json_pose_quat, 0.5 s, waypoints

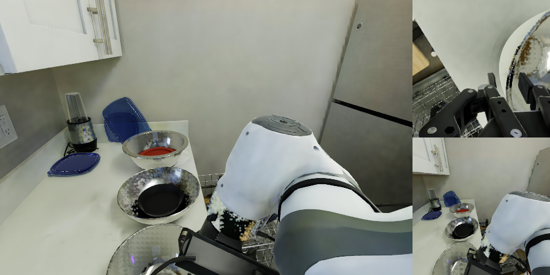R 466 -141 93, 26 -14 -96, 84 -46 29, 35. Camera 533 105 505, -26 -87 -41, -96 28 2
{"arm": {"position": [0.466, -0.141, 0.093], "rotation": [0.126, 0.852, 0.502, 0.079], "gripper": 0.035}}

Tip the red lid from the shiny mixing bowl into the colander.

{"arm": {"position": [0.419, -0.305, 0.228], "rotation": [0.204, 0.838, 0.491, 0.119], "gripper": 0.056}}
